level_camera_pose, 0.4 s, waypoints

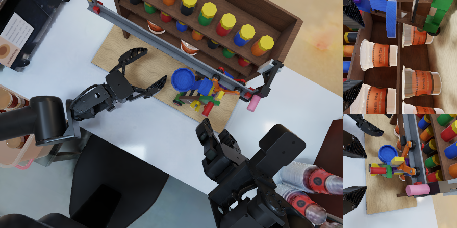R 150 521 9, 4 84 54, 85 26 -47, 49. L 15 642 205, 80 13 59, -59 0 81, 89. Camera 840, 9 99 9, 100 -9 0
R537630252504584554585526453049 L504660301580513559441500581089

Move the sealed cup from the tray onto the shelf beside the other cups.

done
